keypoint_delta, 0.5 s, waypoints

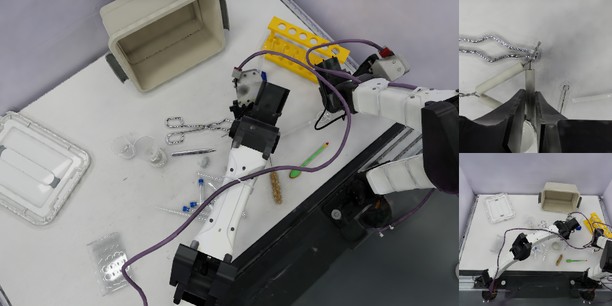R 393 701 359, 88 18 43, -44 1 90, 54. L 46 725 250, -11 84 53, 97 -4 25, 9. Camera 791, -1 97 24, 100 1 0

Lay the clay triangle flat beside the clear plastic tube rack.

R500500500502500496498500504 L470475506509494506526496513
